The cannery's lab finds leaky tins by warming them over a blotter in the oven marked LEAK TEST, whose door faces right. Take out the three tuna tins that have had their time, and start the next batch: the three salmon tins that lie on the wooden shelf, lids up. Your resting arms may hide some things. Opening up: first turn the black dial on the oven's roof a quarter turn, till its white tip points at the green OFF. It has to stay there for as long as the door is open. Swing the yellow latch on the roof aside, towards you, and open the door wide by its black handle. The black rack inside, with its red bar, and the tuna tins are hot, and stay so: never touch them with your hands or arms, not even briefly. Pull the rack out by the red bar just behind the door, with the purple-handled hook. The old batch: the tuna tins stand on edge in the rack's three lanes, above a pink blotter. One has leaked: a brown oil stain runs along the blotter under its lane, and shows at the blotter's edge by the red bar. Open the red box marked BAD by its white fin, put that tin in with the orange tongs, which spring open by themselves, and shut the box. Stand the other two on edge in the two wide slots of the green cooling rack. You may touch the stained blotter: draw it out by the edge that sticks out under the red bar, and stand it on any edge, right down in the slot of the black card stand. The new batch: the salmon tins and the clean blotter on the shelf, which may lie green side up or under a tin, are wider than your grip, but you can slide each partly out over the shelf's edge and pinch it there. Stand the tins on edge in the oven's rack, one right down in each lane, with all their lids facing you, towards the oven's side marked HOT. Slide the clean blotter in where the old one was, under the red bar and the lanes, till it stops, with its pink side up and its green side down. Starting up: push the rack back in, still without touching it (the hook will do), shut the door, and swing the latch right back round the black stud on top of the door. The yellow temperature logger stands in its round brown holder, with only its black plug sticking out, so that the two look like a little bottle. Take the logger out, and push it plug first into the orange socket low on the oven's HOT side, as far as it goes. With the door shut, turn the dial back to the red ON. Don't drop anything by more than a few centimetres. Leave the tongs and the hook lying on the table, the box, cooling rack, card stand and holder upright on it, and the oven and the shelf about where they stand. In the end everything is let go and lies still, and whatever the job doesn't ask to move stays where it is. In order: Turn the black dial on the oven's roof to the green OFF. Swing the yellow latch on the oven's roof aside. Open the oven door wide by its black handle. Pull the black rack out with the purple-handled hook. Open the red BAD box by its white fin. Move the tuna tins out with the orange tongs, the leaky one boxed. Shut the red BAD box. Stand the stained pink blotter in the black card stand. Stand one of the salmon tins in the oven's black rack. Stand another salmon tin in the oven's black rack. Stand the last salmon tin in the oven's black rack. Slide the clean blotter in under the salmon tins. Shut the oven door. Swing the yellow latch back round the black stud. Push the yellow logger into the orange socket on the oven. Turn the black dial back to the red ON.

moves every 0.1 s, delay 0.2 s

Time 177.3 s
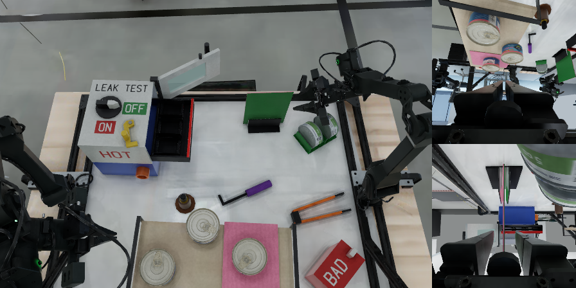C564 R560726397409541498502500400030 L448679284573567508486503599000

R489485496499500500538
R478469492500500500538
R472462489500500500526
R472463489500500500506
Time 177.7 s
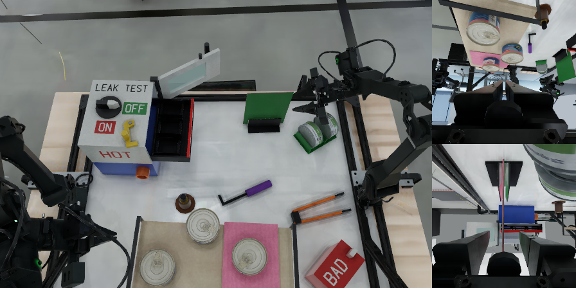C564 R556720395409542498503500400062 L448679284573567508486503599000

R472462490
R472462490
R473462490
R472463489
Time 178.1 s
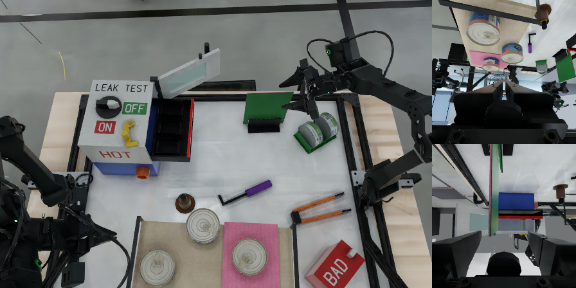C564 R545705392409542498502500400068 L448679284573567508486503599000

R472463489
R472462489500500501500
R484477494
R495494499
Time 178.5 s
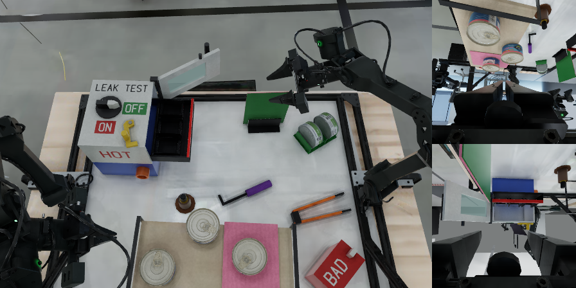C564 R533690388409542498503501400068 L448679284573567508486503599000

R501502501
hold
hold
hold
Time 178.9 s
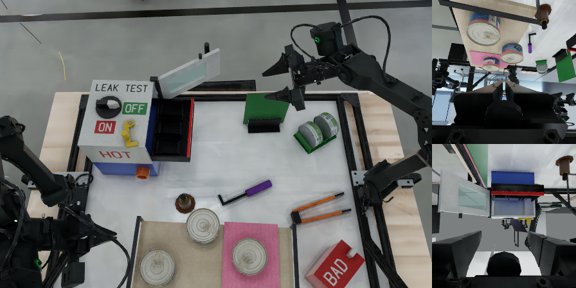C564 R532688387409541498502500400068 L448679284573567508486503599000

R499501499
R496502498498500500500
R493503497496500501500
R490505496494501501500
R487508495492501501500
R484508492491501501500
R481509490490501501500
